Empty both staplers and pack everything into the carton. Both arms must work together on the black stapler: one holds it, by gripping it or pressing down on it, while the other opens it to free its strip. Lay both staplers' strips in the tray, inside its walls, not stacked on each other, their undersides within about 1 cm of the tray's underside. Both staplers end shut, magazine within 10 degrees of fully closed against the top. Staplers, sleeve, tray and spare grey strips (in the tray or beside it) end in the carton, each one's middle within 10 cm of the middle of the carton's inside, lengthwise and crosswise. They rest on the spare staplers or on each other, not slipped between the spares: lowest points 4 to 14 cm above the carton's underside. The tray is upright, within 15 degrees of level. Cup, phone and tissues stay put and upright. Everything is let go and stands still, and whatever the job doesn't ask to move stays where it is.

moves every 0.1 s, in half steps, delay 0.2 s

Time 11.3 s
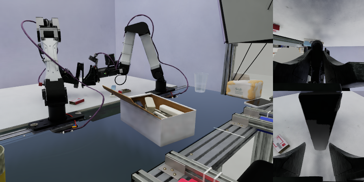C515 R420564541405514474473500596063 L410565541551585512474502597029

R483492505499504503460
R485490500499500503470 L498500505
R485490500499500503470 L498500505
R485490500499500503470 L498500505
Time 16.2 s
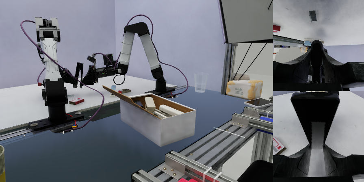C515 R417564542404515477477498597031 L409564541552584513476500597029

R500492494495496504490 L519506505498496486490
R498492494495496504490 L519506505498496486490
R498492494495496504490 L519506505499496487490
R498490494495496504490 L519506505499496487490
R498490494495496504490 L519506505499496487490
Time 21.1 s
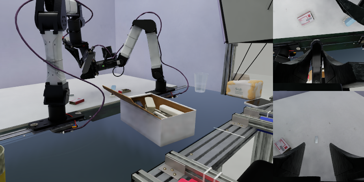C515 R418556544406519472472503596065 L429532510500598518575488565029

R471564508521510435500 L566494475532592526490
R483558505523508434500 L573496479534592521490
R496550502525506434500 L580496478535592516490
R508546503527504433500 L582494478535592512490
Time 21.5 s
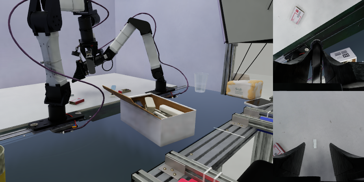C515 R405560542414543473473506596065 L445531499506596526598490514029

R522538502527502435500 L585494474535592507490
R536532503529500434500 L586494472534592503490
R549528504530500436500 L588492466530592499490
R554526506529498439500 L591490463526594496490
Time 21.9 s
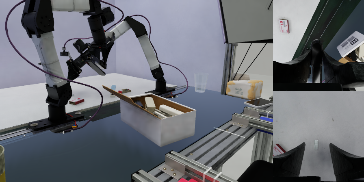C515 R400560539426563476473505596065 L459531491519594529593491465029

R551540509526498448500 L591490459523594493490
R544554512525498455500 L593490453522596491490
R533566517521500466500 L594490451519596488490
R520568518518500475500 L598490449516596487490
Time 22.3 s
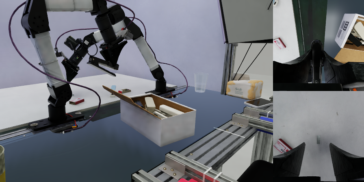C515 R401560537439576479472504596065 L472530482534591522571491430029

R513552516516500485500 L602488448513598484490
R506534515513500490500 L607480444513598479490
R504518516513500495500 L605476435510598472490
R503510514514500497500 L604476427509598470490
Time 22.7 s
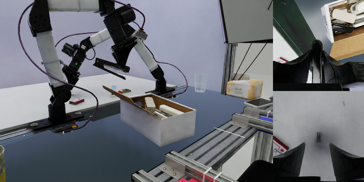C515 R403570537449584481472505596065 L484531470544590502530487405029

R503506514514500497500 L598476417508598467490
R503506514514500497500 L596476411506598463490
R503506514514500497500 L587476402503596460490
R503506514514500497500 L583474397502594456490
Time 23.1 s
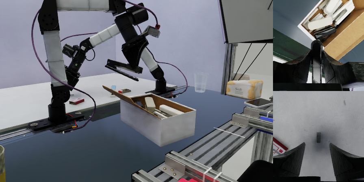C515 R403571537450584481472505596065 L499530454547584473476483404029

R503506514514500497500 L579476397499590455490
R503506514514500497500 L576478396496586454490
R503506514514500497500 L573492420496568458490
R505504511511500495500 L572506443498552462490
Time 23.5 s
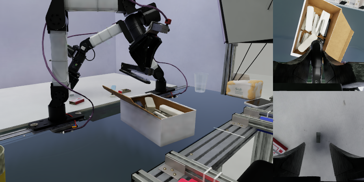C515 R403571537450584481472505596065 L507529439541577452438484423029

R506502509507500497500 L567518475501532470490
R505500507 L567524494503520475490
R506500504 L558520504504510479490
R508500503 L551516507506506483490
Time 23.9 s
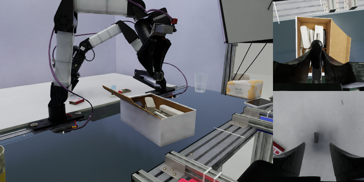C515 R403572538450585485472500596065 L516532428533569436417489445029

R508500503 L538504508506504483490
R507498501 L529500508507504484490
R507498501 L525498507505504487490
R507498501 L522498506505504487490
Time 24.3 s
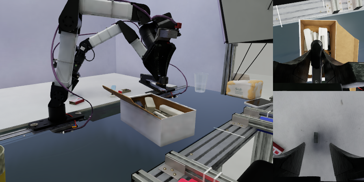C515 R403572538450585486472500596065 L520535428534568435416491447029

R507498501 L520498507506502489490
R507500501 L520498507506502489490
R507498501 L520498507504502490490
R505498502 L520498507504502490490
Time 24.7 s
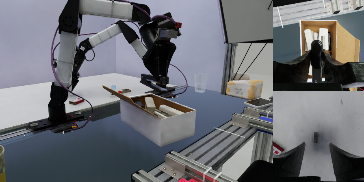C515 R403572538450585486472500596065 L520535428534568435415492447029

R505498502 L520498507504502490490
R505498502 L520498507506502489490
R505498502 L520498507506502489490
R505498502 L517498506504502490490
R505498502 L516498507505502491490
R503498501 L514500507505502491490
R503498501 L513500505504502494490
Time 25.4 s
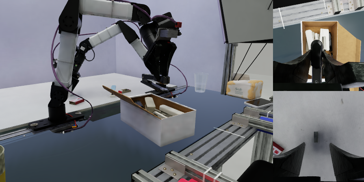C515 R403572539451586486472500596065 L521535428535568435415493448029

R503498501 L513500505504500494490
R503498501 L513500505504500494490
R503498501 L513498505504500494490
R503498501 L513498505504500494490
R503498501 L513498505504500494490
R501496502 L513498505504500494490
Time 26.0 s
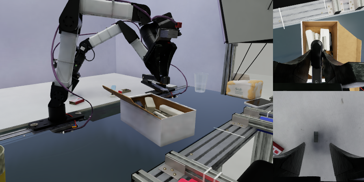C515 R404572539451586486472500596065 L521535428535568435415494448029

L513498505504500494490
R500496500 L511498506504500494490
R500496500 L510496504504500494490
R498496501 L507496506504500494490
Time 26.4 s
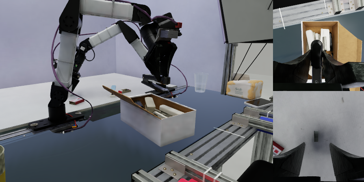C515 R404572539451586486472500596065 L522535428535568435415494448029

R498496501 L506496504
R498496501 L504498505
R498496501 L504498505
R500496500 L502498504
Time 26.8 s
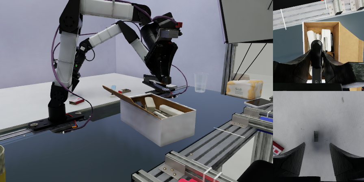C515 R404572539451586486472500596065 L522535428536567435415495448029

R498496501 L502498504
L502498504
R499502498500500500496 L502498504
R499508498 L502498504
R498512496 L502498504
R498516494500500500494 L502498504
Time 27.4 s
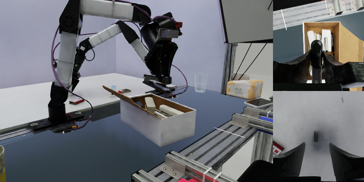C515 R404572539451586486472500596063 L523535428536567435415496448029

R497522493500500500494 L502498504
R497524493 L500498504
R497526493500500500495 L500498504
R498528494500500500495
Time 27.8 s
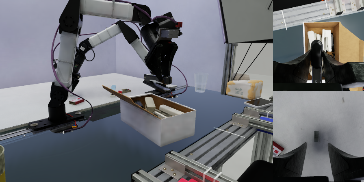C515 R404573538452586486472500596057 L523535428536567435415496448029

R498528494 L500498504
R498532496
R500536496 L500498504
R503534497
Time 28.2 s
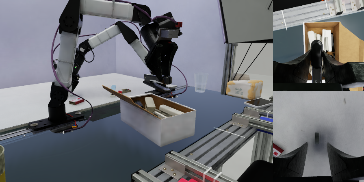C515 R403574538451586486471499596052 L523535428536567435414496448029

R503538497
R506542498
R507542497
R510544498
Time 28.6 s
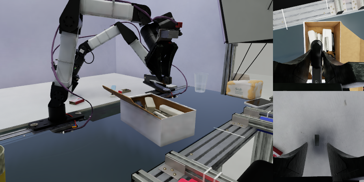C515 R402576537450586486471499596052 L523535429536568436415497448029

R507542497
R506538498
R510540498
R513540499
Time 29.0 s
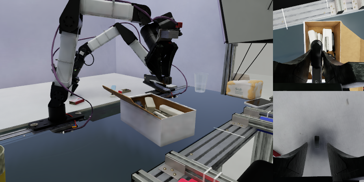C515 R402578537451586486471499596052 L523535429536568436415497448029

R514538498
R514538498
R514538498
R500500500500500500500
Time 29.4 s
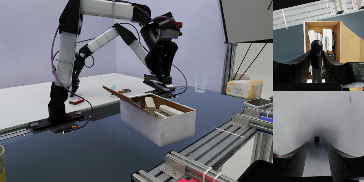C515 R403581537451586486471499596052 L523535429536568436415497448029

R500500500500500500500
hold
hold
hold
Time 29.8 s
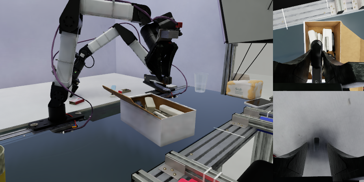C515 R402581537450585486471499596052 L523535429537568436415497448029

R500502500500500500493 L503520501
R500502500500500500493 L506542504500502500490
R500502500500500500486 L509564505
R500502500500500500486 L509582505
R500502500500500500486 L510584504
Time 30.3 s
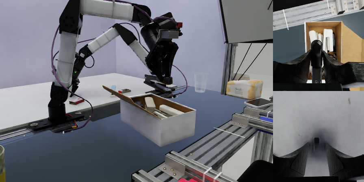C515 R402581537450585486471499596044 L524536429537568436414498448029

R500502500500500500486 L515580505
R500502500500500500486 L515576505499502503490
R500502500500500500486 L513580505
R500502500500500500487 L509582505497502508490
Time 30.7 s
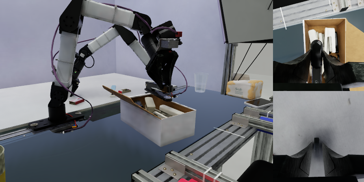C515 R402581537450585486471499596024 L524543429538567436414500449029

R500502500500500500490 L507582506497500508490
R500464500500500500492 L502570504497500508490
R498426501500500500492 L501556502497500508490
R532392530501494497495 L499546503497500508519
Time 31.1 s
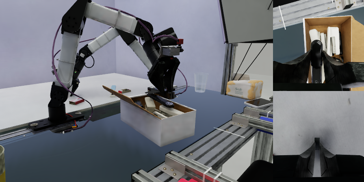C515 R402580537450585486471499596011 L526549429538568437413501450029

R566370562505490496490 L496544502495500509519
R630380596505480491490 L494544502496500510518
R669394623504476490490 L492546501496500512500
R704430618503470486490 L490546502495500513500
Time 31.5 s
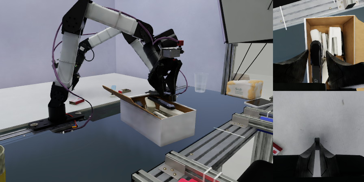C515 R405570540451586486468497595011 L527550429539567437413503450045

R713458594500466485490 L490546502495500513500
R715482555495460487490 L489546500495500513500
R714490532493458492490 L489546500495500513500
R707500509488460498490 L489546500495500513500
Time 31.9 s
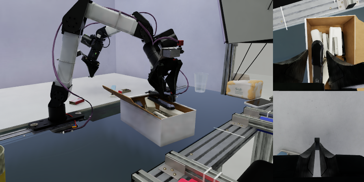C515 R428557560455588487463495593011 L527550430539567437413503450046

R702508491487460501490 L489546500495500513500
R683524471484462504490 L491546499495500513500
R666536458483464507490 L488544498495500513500
R624552456483470507490 L490532497496500510500
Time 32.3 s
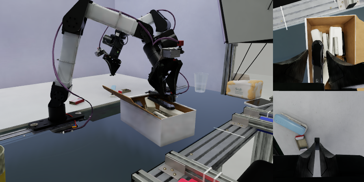C515 R459556567460590481450496586011 L527550430539567437414503450046

R587560460483474507490 L492518497496500506500
R544560469484480504490 L494512496
R517560478486486503490 L494514496
R498544486490492506490 L494514496
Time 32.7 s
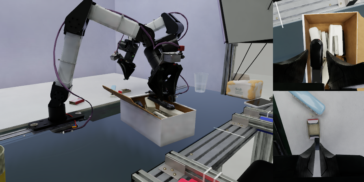C515 R482563564462588472439498579012 L527554430537568437414500450046

R495536489490496506490 L492514497
R497522488490498506490 L492514497498500505500
R501514487489500505490 L492514497498500505500
R504512483488500503490 L492514497496500506500
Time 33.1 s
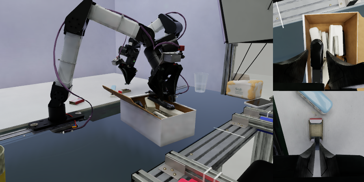C515 R482569564462588470435498576012 L527554430537568437414500450046

R507512480487500501490 L492514497496500506500
R511512478487500499490 L491514495496500506500
R511512478487500499490 L492514497496500506500
R512510478487500499490 L492514497498500505500
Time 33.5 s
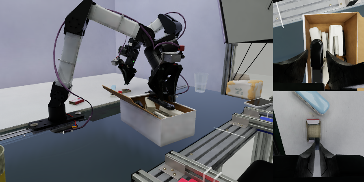C515 R481570565461587471435496576012 L527554430537568437414500450046

R512510478487500499490 L492514497498500505500
R512510478487500499490 L492514497498500505500
R512510478487500499490 L492514497496500506500
R512510478487500499490 L492514497496500506500
R511508480488500498490 L492512497
R508504488491500499490 L494512496
R503502492 L494512496
